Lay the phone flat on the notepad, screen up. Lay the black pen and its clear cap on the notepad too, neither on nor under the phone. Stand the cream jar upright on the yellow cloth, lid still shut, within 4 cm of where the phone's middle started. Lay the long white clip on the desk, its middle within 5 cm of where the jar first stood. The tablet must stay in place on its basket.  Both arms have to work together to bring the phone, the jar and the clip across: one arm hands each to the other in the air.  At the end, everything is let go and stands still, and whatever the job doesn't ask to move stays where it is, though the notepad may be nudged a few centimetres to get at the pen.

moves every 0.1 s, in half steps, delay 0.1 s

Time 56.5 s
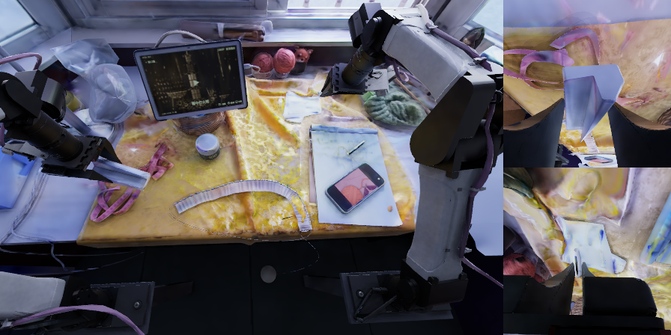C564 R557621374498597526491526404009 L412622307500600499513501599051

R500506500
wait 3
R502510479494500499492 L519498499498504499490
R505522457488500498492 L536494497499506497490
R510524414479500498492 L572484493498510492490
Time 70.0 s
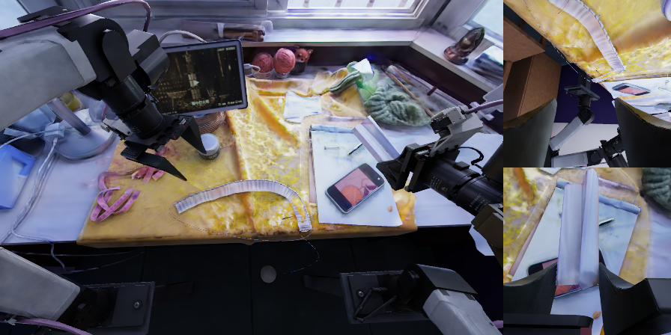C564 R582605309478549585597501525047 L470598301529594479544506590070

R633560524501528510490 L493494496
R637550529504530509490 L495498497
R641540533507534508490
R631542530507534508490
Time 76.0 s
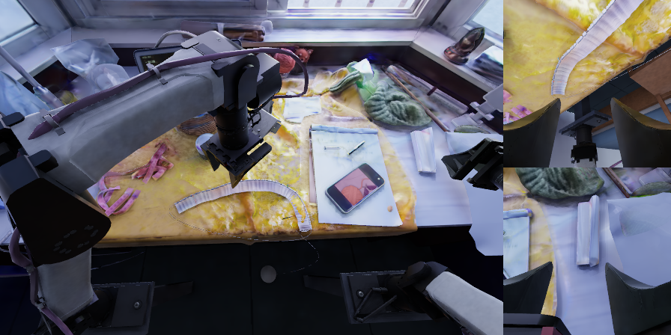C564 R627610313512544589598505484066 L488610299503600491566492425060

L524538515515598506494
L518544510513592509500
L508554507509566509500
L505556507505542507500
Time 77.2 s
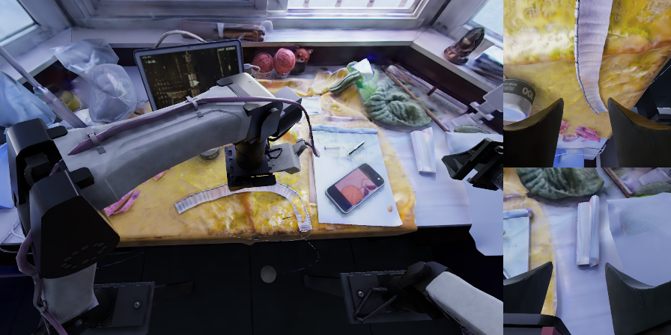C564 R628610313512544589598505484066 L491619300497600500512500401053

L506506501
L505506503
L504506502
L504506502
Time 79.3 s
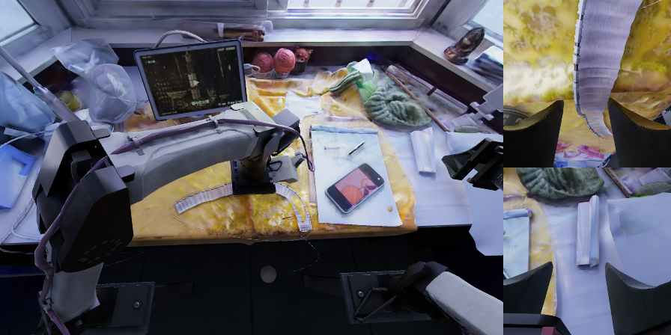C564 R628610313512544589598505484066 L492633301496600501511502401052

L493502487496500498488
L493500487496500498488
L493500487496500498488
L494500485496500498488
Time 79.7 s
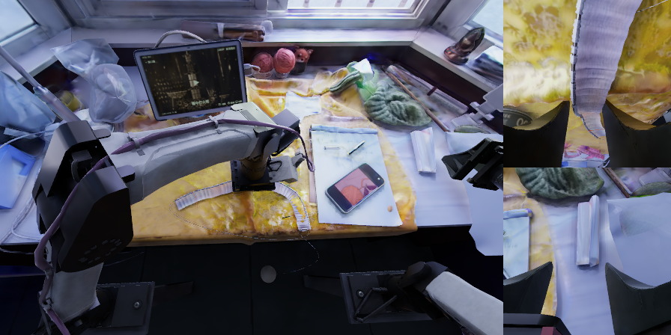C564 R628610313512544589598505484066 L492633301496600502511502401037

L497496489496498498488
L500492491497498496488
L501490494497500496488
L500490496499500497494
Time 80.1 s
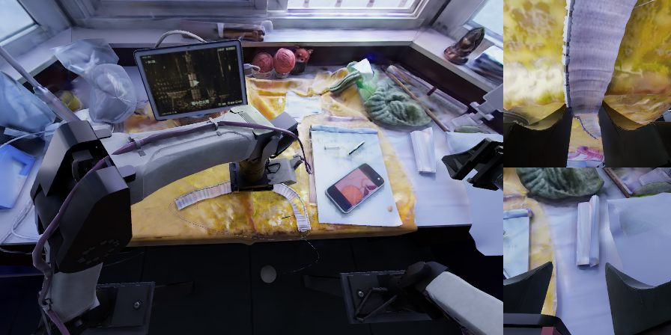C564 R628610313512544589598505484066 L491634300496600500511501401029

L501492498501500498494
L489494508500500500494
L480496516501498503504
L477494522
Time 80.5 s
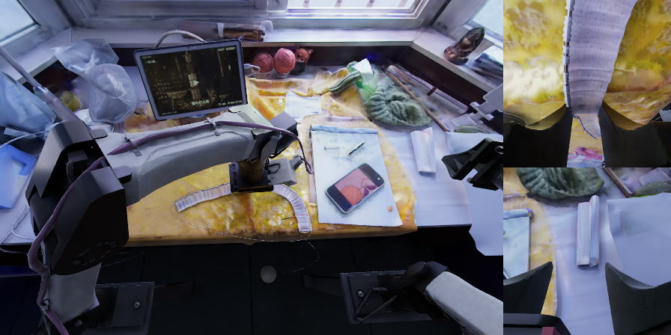C564 R628610313512544589598505484066 L492634299497600499511499401029

L474490527502500501500
L473492533
L471494532
L477496522
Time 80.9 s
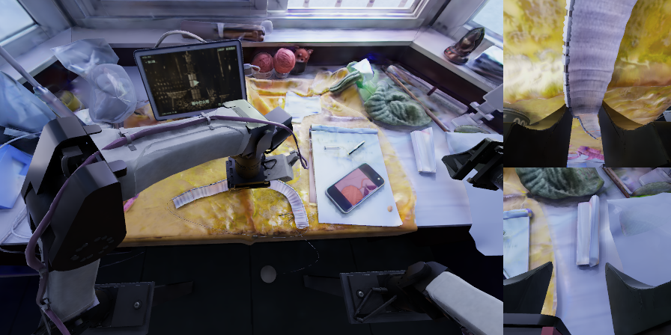C564 R628610313512544589598505484066 L489633302498600499511499401029

L483498514
L488498509
L490498510
L491498509
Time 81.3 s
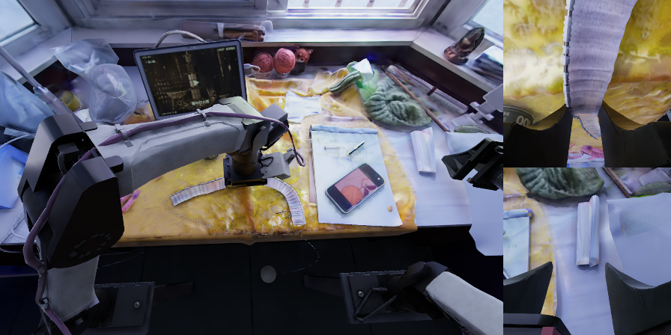C564 R628610313512544589598505484066 L488633303498600499511499401029

L490496510
L491496509
L493498508
L497498505
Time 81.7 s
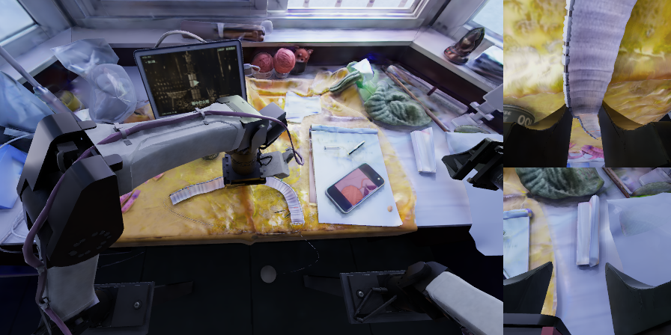C564 R628610313512544589598505484066 L487633304498600499511499401029

L498498504
L498498504
L498498504
hold
hold
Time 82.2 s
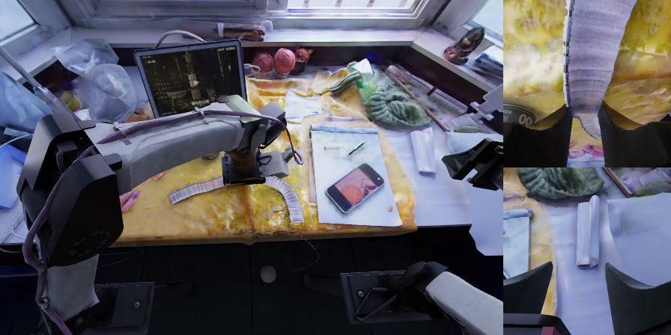C564 R628610313512544589598505484066 L487633304497600499511500401029

hold
L500498500500500500529
L502498501500500500529
L502498501501500498518
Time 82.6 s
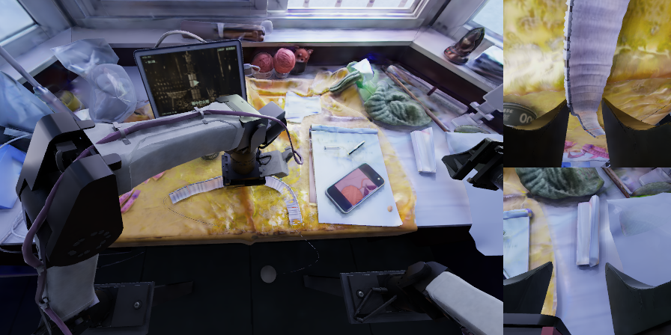C564 R628610313512544589598505484066 L487633304497600500511500401047

hold
hold
hold
L505476503501500498500
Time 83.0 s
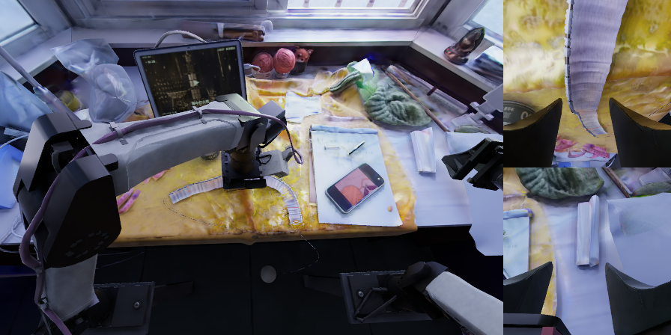C564 R628610313512544589598505484066 L487632304498600500511501401056

L510450507504500497500
L510422507505500496500
L509408505506500494500
L496398491505500496510
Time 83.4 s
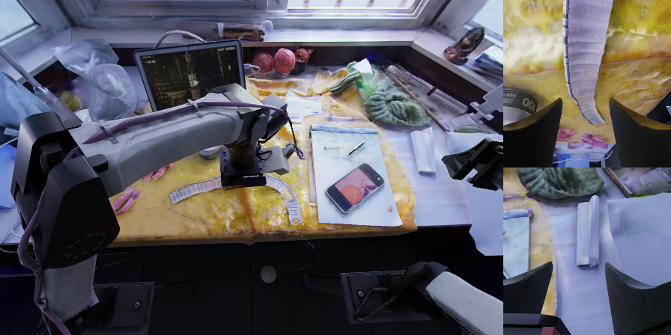C564 R628610313512544589598505484066 L486625304496600498511499401056

L489396483505500496510
L492410485505500496510
L499426490506500494505
L505458498505500496500
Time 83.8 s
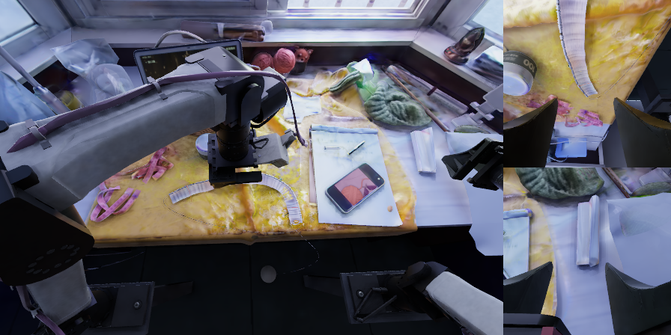C564 R628610313512544589598505484066 L483609300496600499511499401069

L508484502
L510496503
L510498503
L510498503
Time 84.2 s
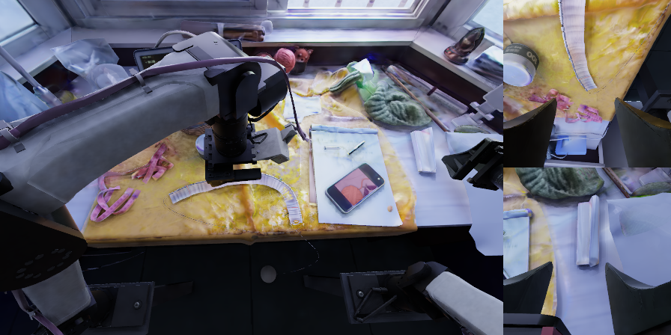C564 R628610313512544589598505484066 L482605300497600499511500401070

L510498503
L508502502
L504504500
L503506499
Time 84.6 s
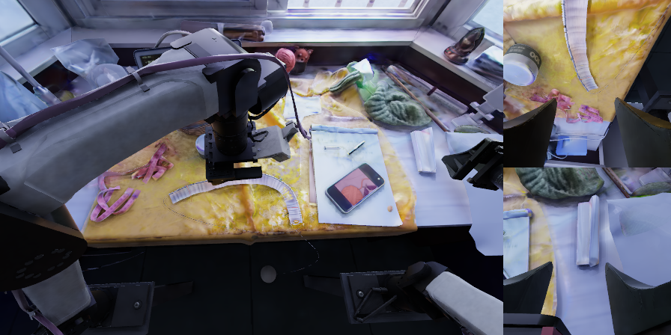C564 R628610313512544589598505484066 L483604300498600500511501401070

L503504499
L503504499
L503506499
L501508498
L501508498
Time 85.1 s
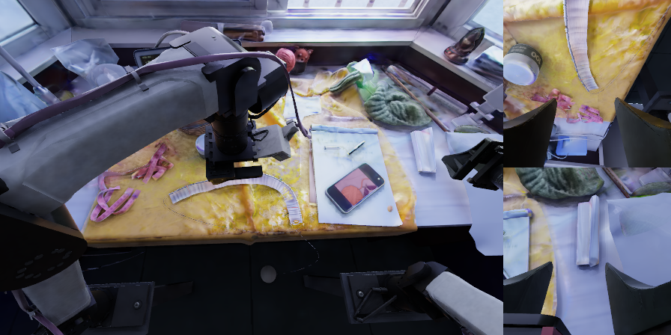C564 R628610313512544589598505484066 L483604301498600501511501401070

L501508498
L501508498
L501506498
hold
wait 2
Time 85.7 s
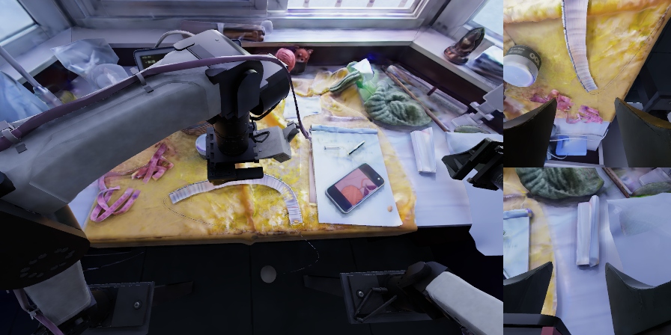C564 R628610313512544589598505484066 L483605300497600500511501401070

hold
hold
hold
hold
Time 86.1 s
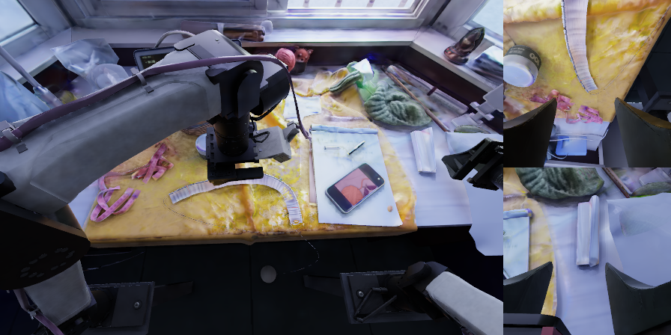C564 R628610313512544589598505484066 L483605300497600500511501401070

hold
hold
hold
hold
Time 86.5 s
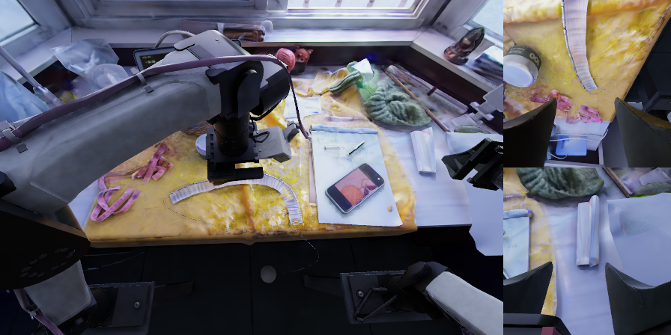C564 R628610313512544589598505484066 L483605300497600500511501401070

hold
hold
hold
hold
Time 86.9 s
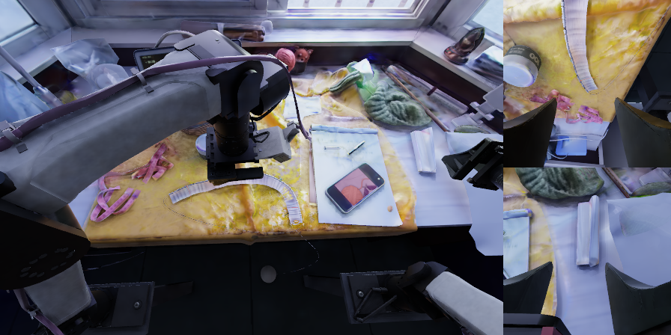C564 R628610313512544589598505484066 L483605300497600500511501401070

done
